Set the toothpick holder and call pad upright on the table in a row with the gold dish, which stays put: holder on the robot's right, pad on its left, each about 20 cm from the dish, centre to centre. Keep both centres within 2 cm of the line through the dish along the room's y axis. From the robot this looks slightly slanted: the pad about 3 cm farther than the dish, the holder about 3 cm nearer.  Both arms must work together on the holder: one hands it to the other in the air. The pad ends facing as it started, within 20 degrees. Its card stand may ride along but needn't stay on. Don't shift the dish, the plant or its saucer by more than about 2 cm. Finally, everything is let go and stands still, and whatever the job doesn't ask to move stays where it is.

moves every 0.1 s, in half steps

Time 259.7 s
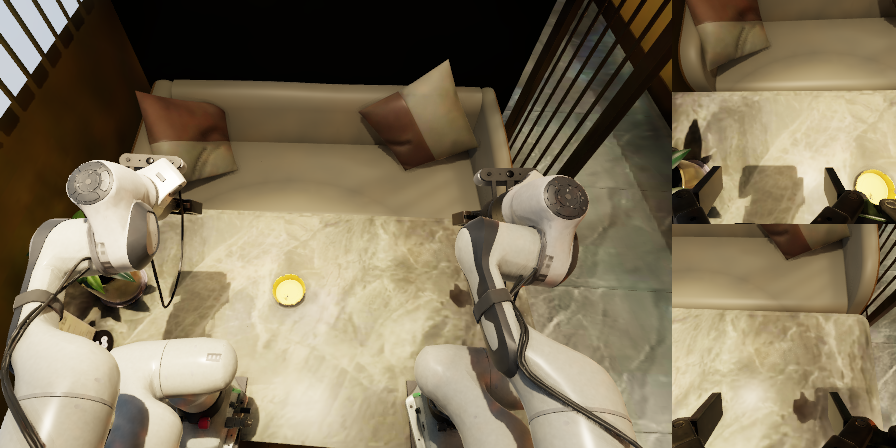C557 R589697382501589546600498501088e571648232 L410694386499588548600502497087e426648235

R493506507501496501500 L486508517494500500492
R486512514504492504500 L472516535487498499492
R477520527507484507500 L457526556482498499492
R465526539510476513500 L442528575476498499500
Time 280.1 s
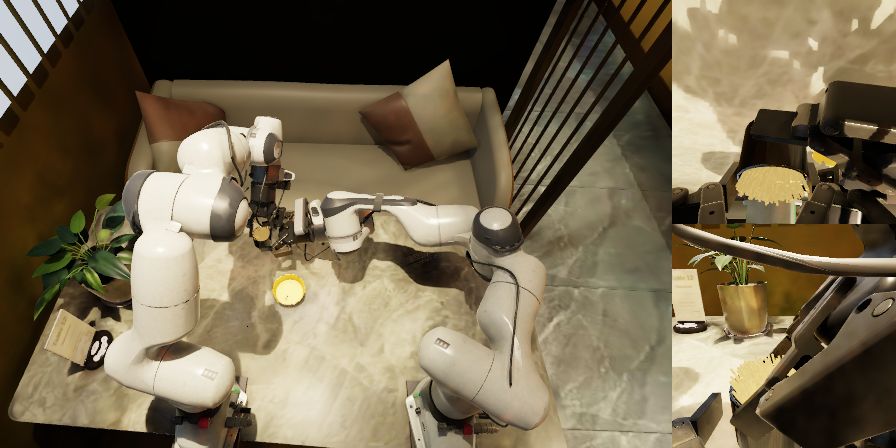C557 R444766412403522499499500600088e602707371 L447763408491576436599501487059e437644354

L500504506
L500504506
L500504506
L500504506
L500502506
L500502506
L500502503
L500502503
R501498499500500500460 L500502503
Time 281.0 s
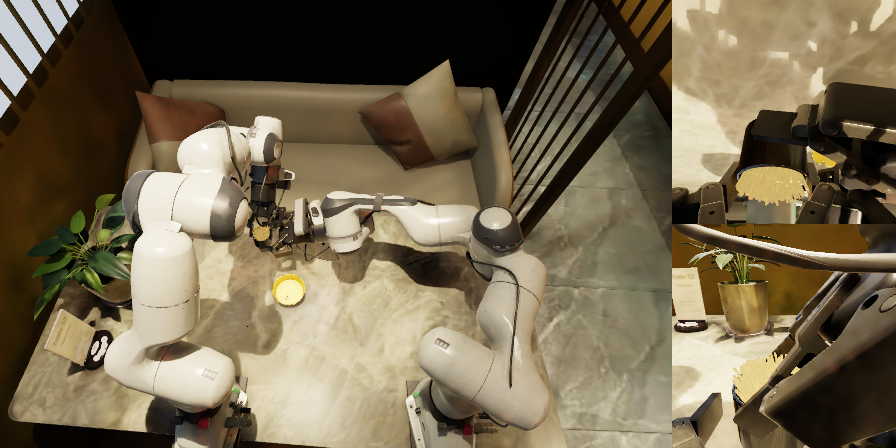C557 R444767411403523498498500600087e602707371 L447763408491576436599500487059e437644354

R501498499500502500460 L500502503
R501498499500502500460
R501498499500502500460
R501498499500500500460
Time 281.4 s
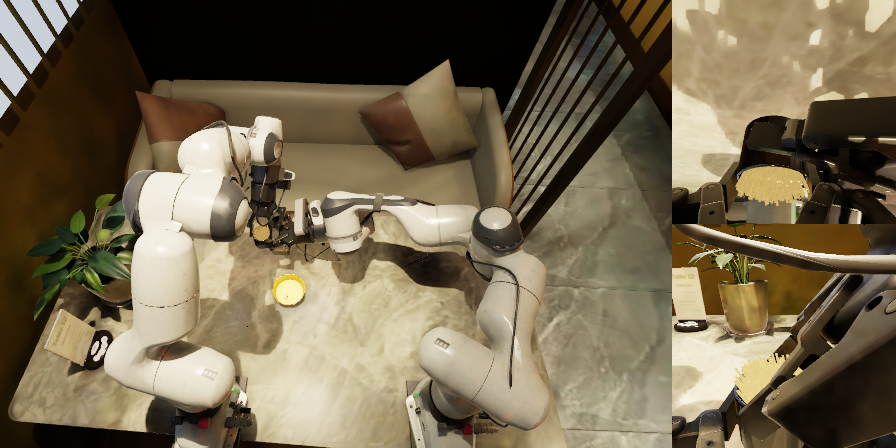C557 R444767411403523498498500600060e602707371 L447763408491576436599500487059e437645354

R500498500500500500460
R500498500500500500460
hold
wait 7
L499500501500498500514
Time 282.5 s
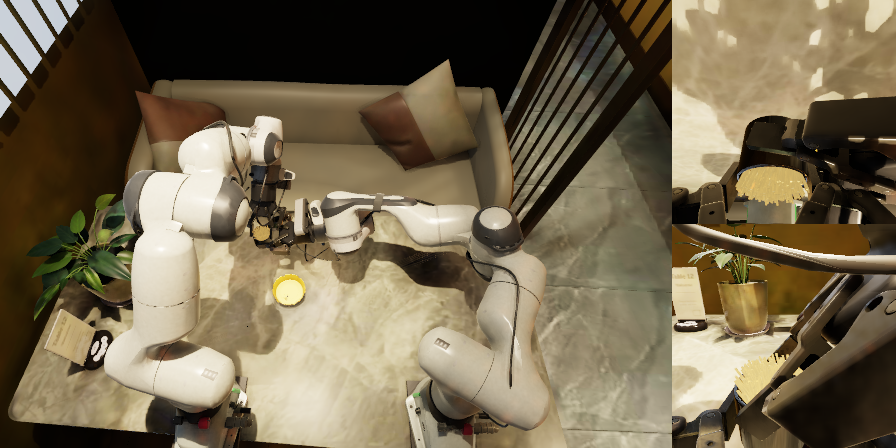C557 R444767411403523499499500600060e602707371 L447763408491576436599500487059e437645354

L499500501500498500512
L499500501500498500512
L500500500500498500508
R502498504 L501500496
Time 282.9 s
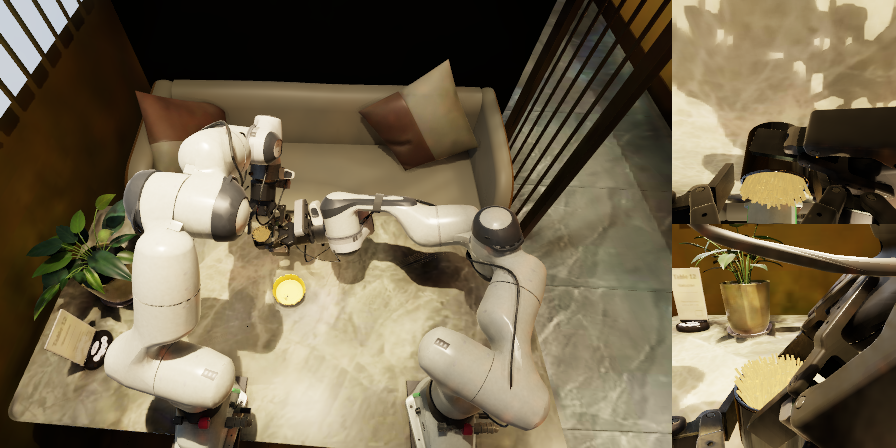C557 R444767410403523498498500600060e602707371 L447763409491577436599500487071e437645354

R502500507 L501500493
R502500507 L503500494
R503500506 L503500494
R502500504 L503500494
R502500504 L503500494
L503500494
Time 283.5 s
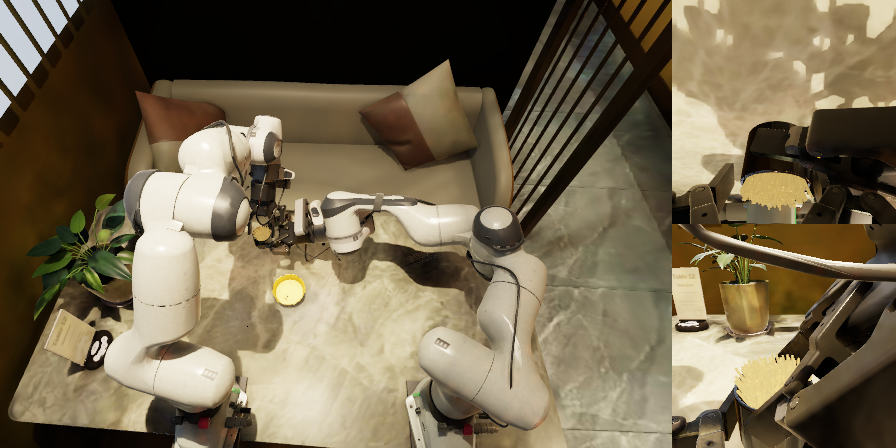C557 R444767411403523498498500600060e602707371 L447763409492576436599500487071e437645354

L501472493
L500444494
L491418489503500500500
L483398483507500498500
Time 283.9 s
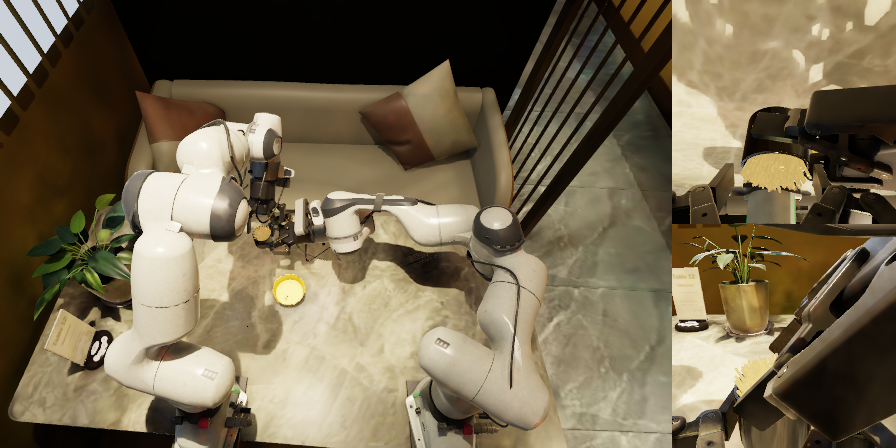C557 R444767411403523498498500600060e602707371 L447760408492575435599500487071e437644354

L474390478510500498500
R501502499 L454406459514498500500
R506502497 L436430439516500501500
R511502494 L422450425518500501500
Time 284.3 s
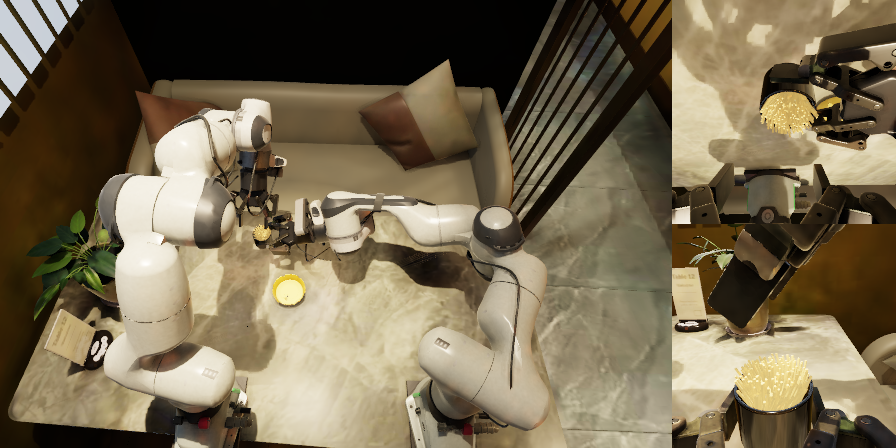C557 R444767411403523498498500600060e602707371 L443745405495578438600499491071e433635344

R510502493 L434470439516502501500
R518504487 L429478438517506502500
R524504478e521492492 L425480437518508504500
R531506474e528490491 L416482431521508504500
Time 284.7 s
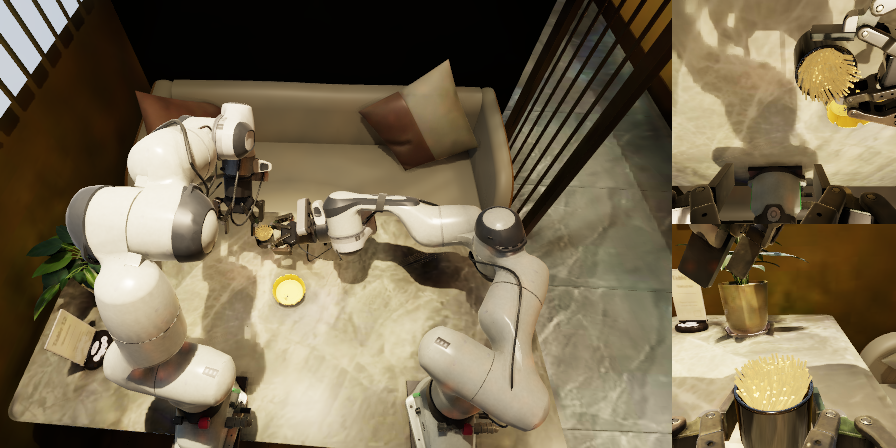C557 R446766411403523499499501600060e604707370 L435742397496581442600499493071e429628332

R526506475 L432484443518508501500
R535508470 L429480441518508501500
R542510465 L424478438520508502500
R544512462 L427480441521508504500
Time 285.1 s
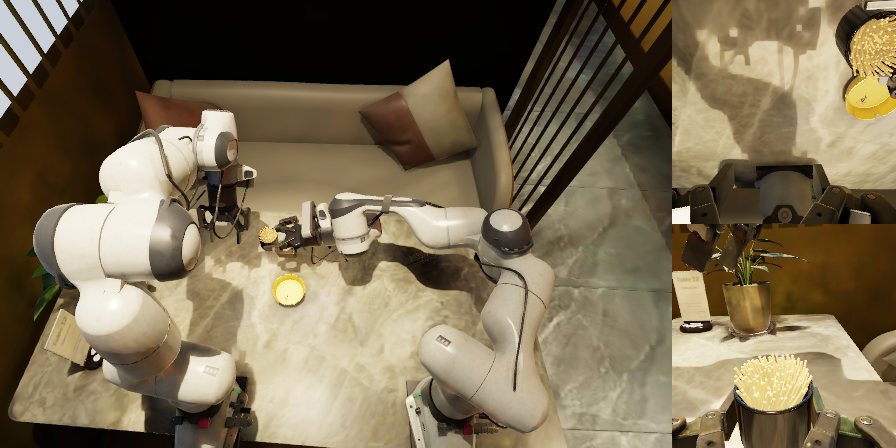C557 R450767409402522499499502600060e608707369 L426740389497585447600499494071e425623321

R556512456 L422478437523508502500
R565512452 L421478432523508502500
R570514448 L418478430524506501500
R575514445 L416478428524506501500
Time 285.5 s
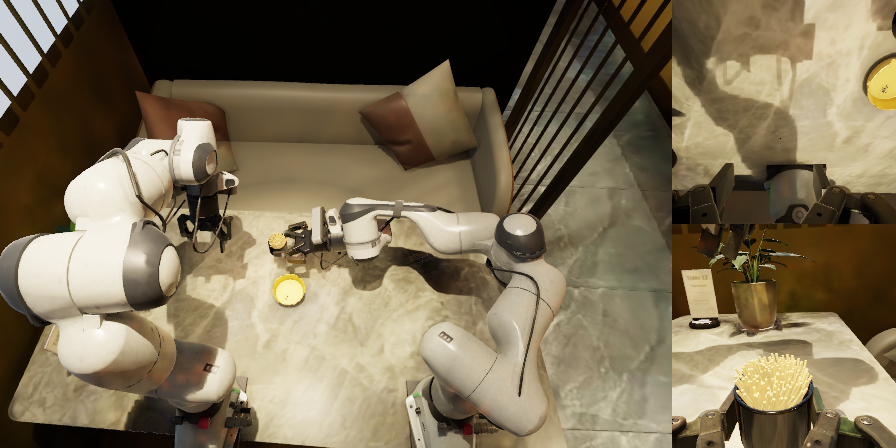C557 R458768404402522499499502600060e615707365 L417738380498588453600499495071e421620307

R574514443 L416480428526506502500
R574514443 L416480428526508502500
R572512442 L419482428526508502500
R572512442e556466459 L421484430526508502500
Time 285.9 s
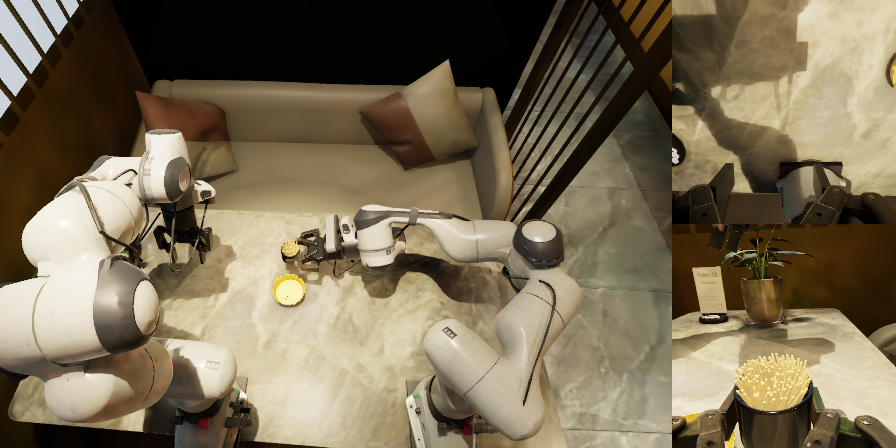C557 R467769399402522500500502600060e623706360 L407736372499591459600499496071e419620293

R571512440e554462458 L421486430526508502500
R571512440 L422488431526506502500
R571510440 L422488431527506504500
R574510440 L424490432526506505500
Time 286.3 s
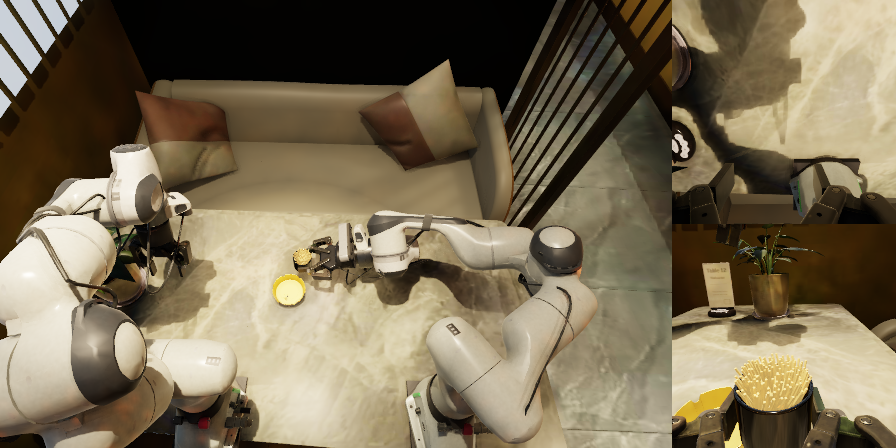C557 R477771392403523500500501600060e632703353 L395734361501594466600499498071e418623275

R574508440 L424490432526508505500
R574508440 L425492434526508505500
R572508442 L425492437527508504500
R572508442 L425494437527506504500
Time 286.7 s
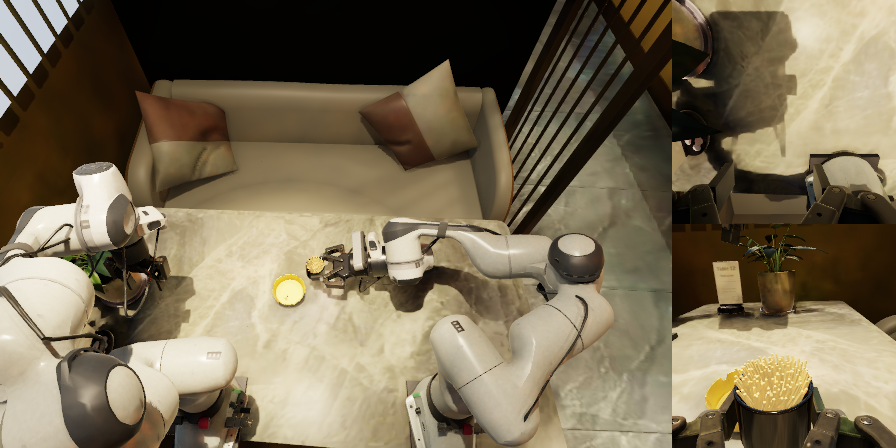C557 R487772386403523500500501600060e639699345 L385733351501597474600498498071e421628260

R571508440 L425494437526506505500
R571508440 L425496437527506506500
R572508442 L426496438526506508500
R572510442 L428498439526506508500
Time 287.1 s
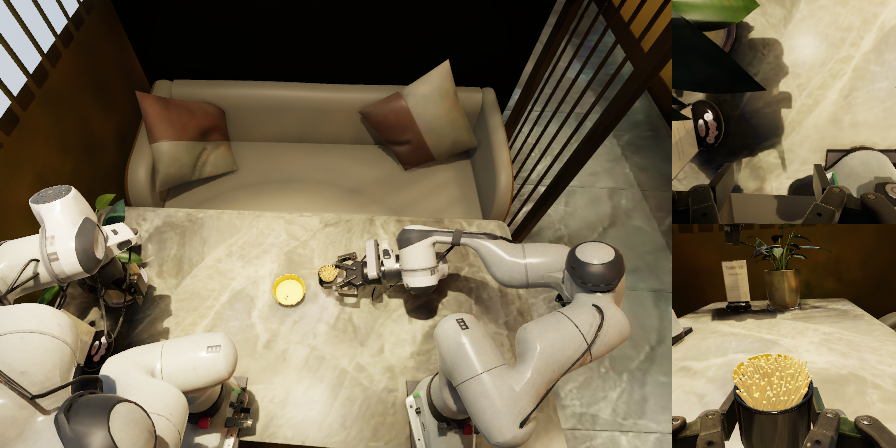C557 R497773380403522500501502600060e645695337 L374732340503598482600497500071e426635249

R571514443e535462431 L427498441526506508500
R571516443504496498490e532466431 L427498441526506508500
R565518446 L425498442523506508500
R558518451 L427496444523506508500e538568437
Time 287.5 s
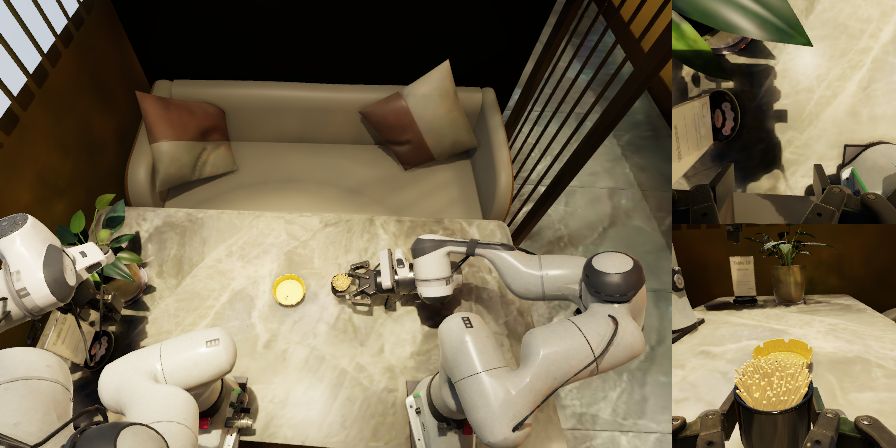C557 R507776374403523501501501600060e649691329 L364733331504600491600496501071e432641242

R549522455 L424496447521506509500e530560446
R542526459 L421494449521506509500
R533526465504494501490 L416490455520506511500
R529526470504494501490e509502476 L409486457519506509500
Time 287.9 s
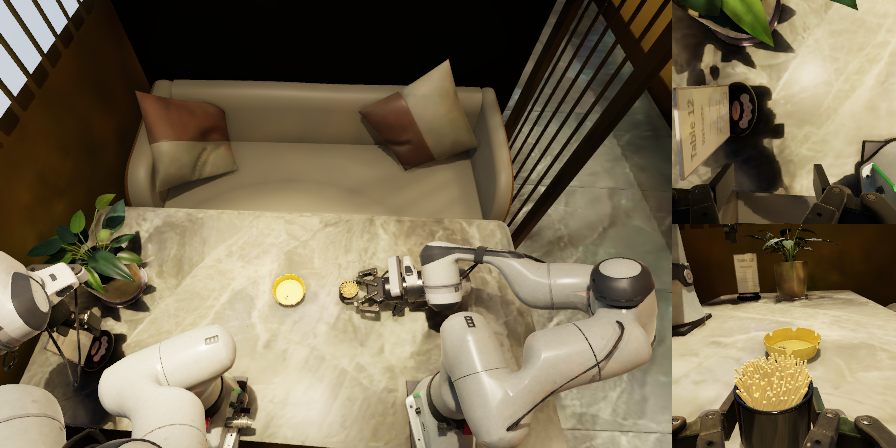C557 R512780370403523500501502600060e651689324 L354734323504600500600496501071e435646237

R524522475506494503490e509508479 L403486465514506511500
R518518484504496501490 L406486474512506511500
R513512490 L419488481507506510500
R507510493 L428492489503506508500
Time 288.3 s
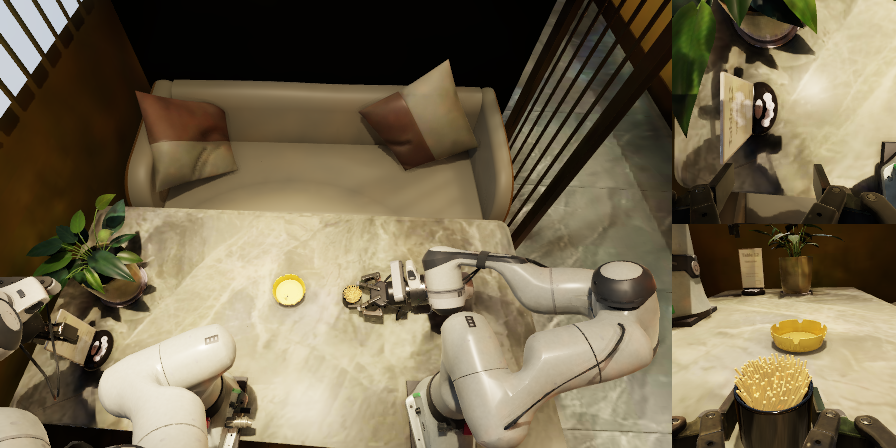C557 R514783368403524499500501600060e651690322 L344732318504600508600496502071e434647236

R506510494 L432494493497506509500
R506512494 L435496496495508509500
R506512494e507520490 L442498497495508509500
R506512497e508524489 L448498497495508509500
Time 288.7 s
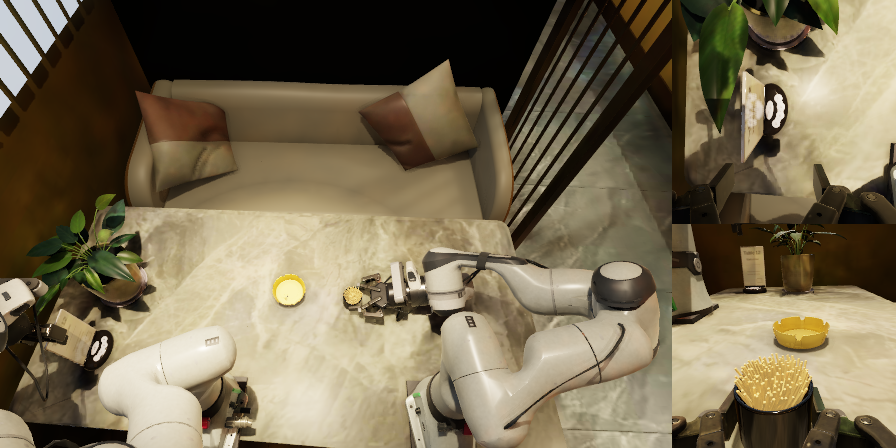C557 R515784367403525499499501600060e652690322 L339732318504599509600496502071e430646237

R503512500 L450498497495508509500
R500508503500502506490 L453498497495508509500
R499506504500502506490 L456496497495506509500
R497508506502502507490 L458496498496506510500
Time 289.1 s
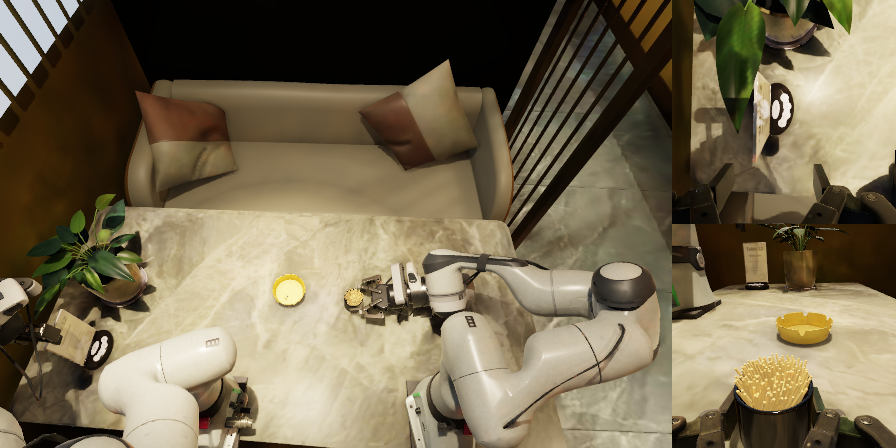C557 R515785366403526498498500600060e652690322 L335732318504600509600496502071e427644238

R496508507502502507490 L456496500496508510500
R496506507500502508490 L462498499496508510500
R496506507500502508490 L466498498495508509500
R496506507502502507490 L472498498495508509500
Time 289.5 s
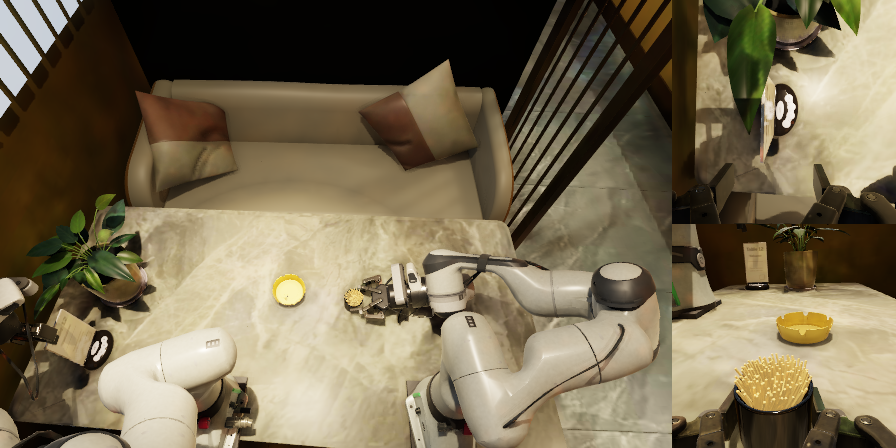C557 R516785366403525498498500600060e652691322 L334731318503600509600496502071e426643239

R496506507502502507490 L473498496495508509500
R496506507500502506490 L474498498496506507500
R496506507500502506490 L474498498496506507500
R499506507 L477498498496506507500
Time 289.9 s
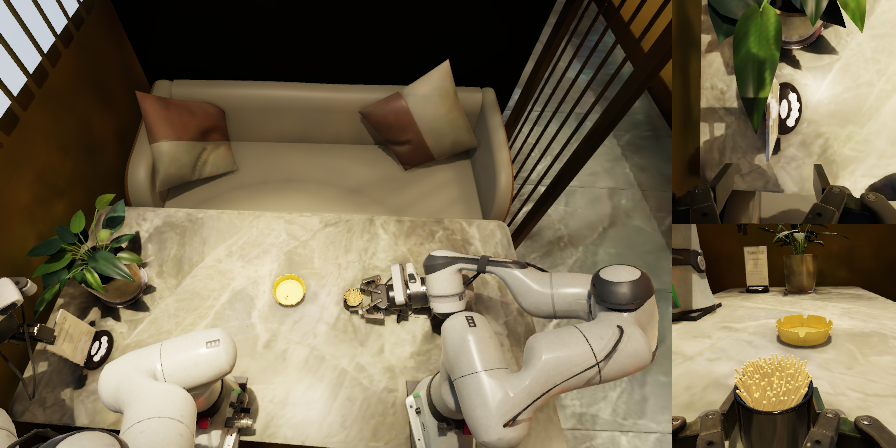C557 R515785366403523498498500600060e652693321 L332731318502600508600498500071e425643239

R500506506 L484500499497504506500
R503506503 L493500499
R504506501
R506506500
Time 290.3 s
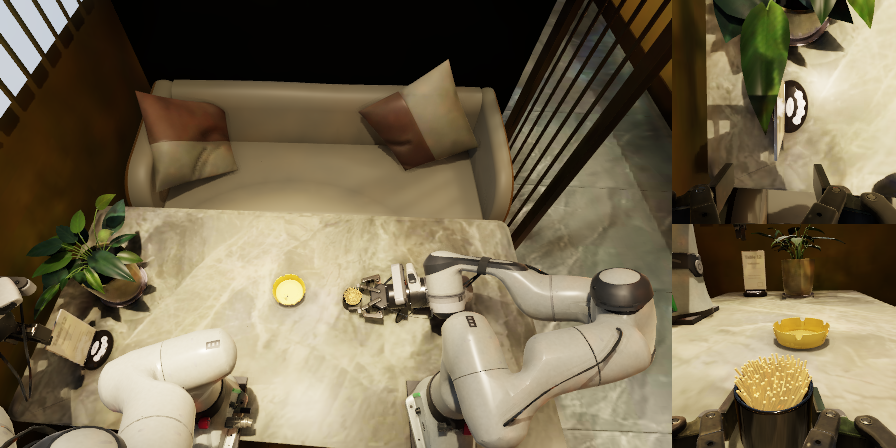C557 R514785367402521499499500600060e653695321 L330731318500600507600500499071e424642240

R506506500
R504506498
R504506498
R504506498500500497529 L501524501503500500469
R504506498500500497529 L502548504503500500469
R504506498500500497529 L506570506503502500470
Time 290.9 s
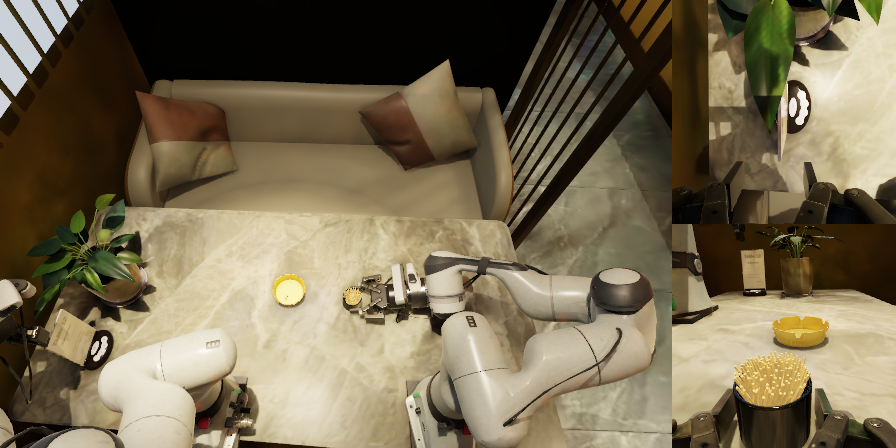C557 R515786367402522499499500600075e653695321 L329734317499600508600501499048e424642240

R503504497500500497520 L512584511501502499485
R497496494501498499507 L513576512
R494494494 L512564514
R508480494 L509546511
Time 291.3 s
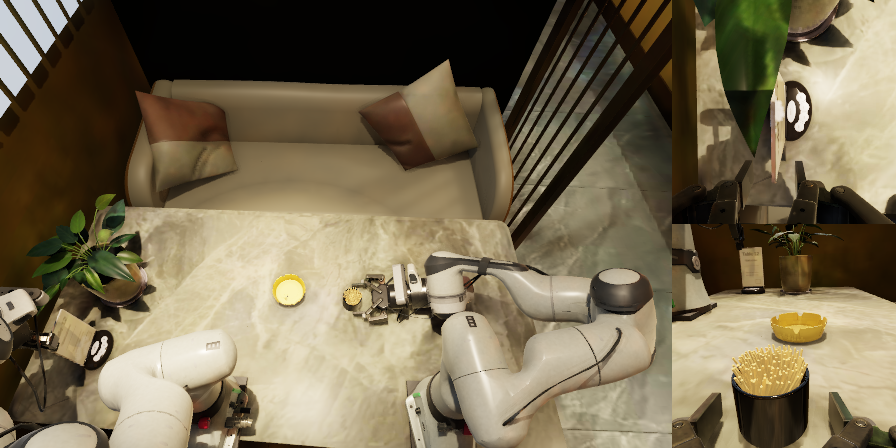C557 R516787368402522500500501600088e653695320 L330744318500600509600500497040e421641241

R524466495 L507534510
R539442493 L507524507
R554424490 L507518507
R559416485 L509514505
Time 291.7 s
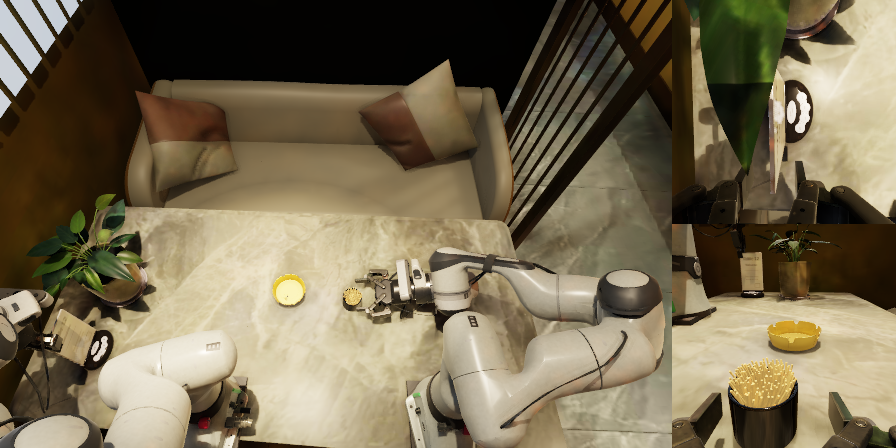C557 R519781370402521500500498600088e653690317 L330747319500600508600500497040e420640242

R548434479 L509512505501498499500
R538444475494498497500e496424441 L509510505
R526450475494498497500e495438451 L509508505
R519452480494498500500 L509508508
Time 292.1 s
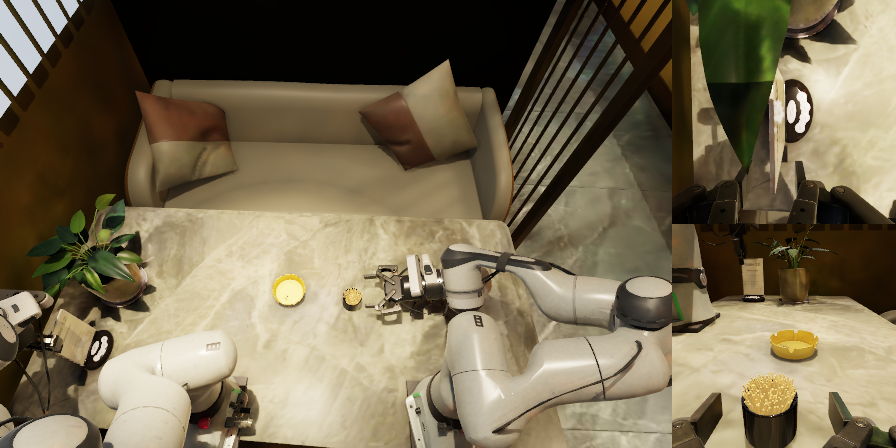C557 R524773369403522500500498600088e653681310 L330748318500600508600500497040e419640242

R517456483 L509506508
R515462484 L507506507
R514466483 L506504506
R514468483 L503502503
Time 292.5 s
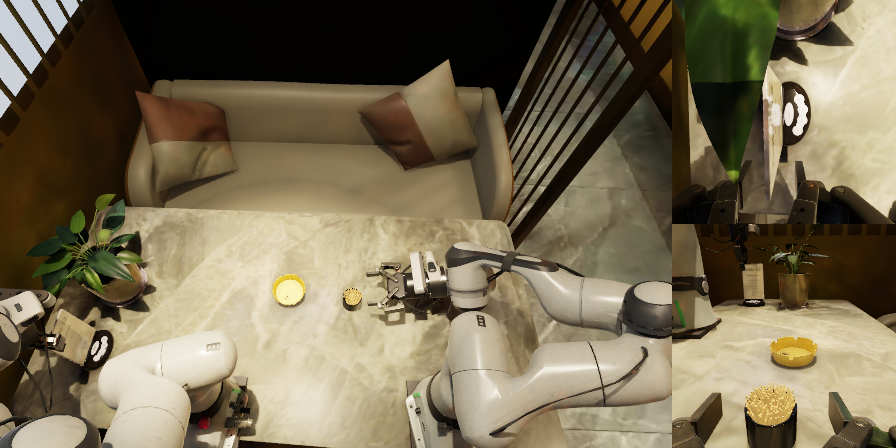C557 R526769369402522500500498600088e653678306 L331749319500600509600500497040e419640242

R514470483
R514470483
R512474484
R510480484
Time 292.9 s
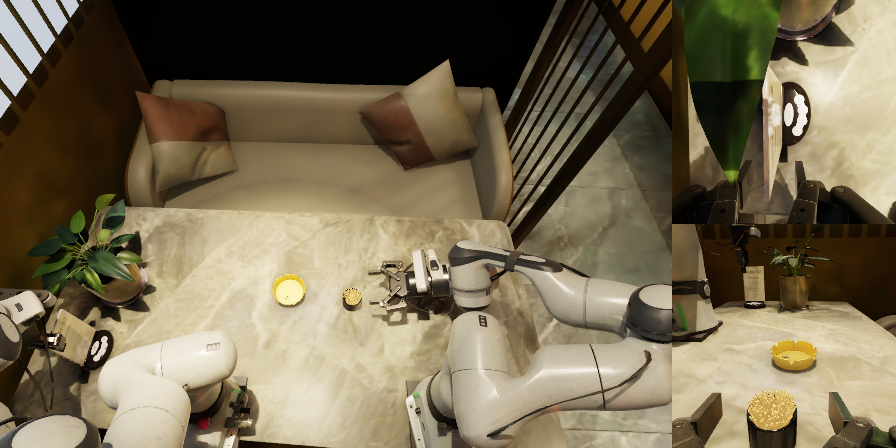C557 R527766369402522500500498600088e653676304 L331749319500600509600500498040e419640242

R507484484
R507488484
R505488486
R505490489
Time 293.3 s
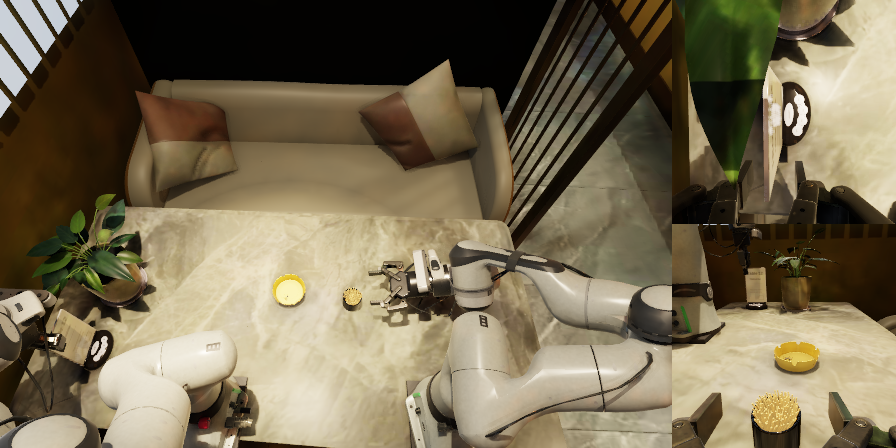C557 R527765368402522499499499600088e652674303 L331749319500600509600500498040e419640242

R505492491
R504496496
hold
hold
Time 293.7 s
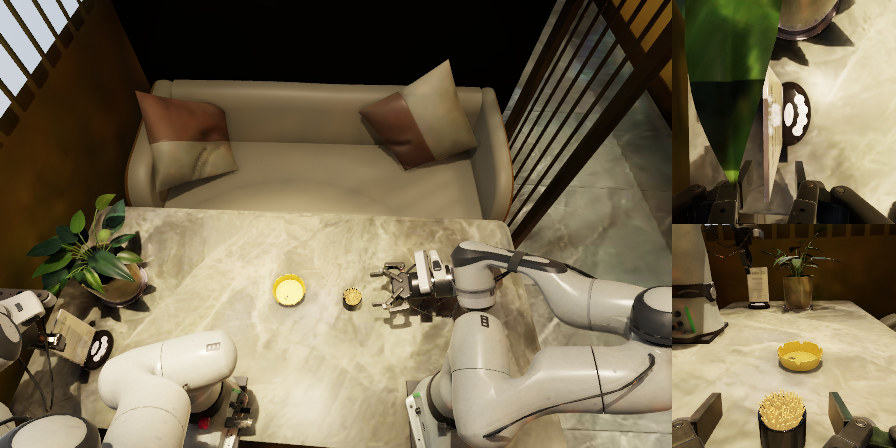C557 R528765366403523499499500600088e652672301 L331749319500600509600500498040e419640242

R496500504
R496498504
R496498504
R496498504
R496500504
R496500504
R496500504
R496500504
R496500504
R496500504
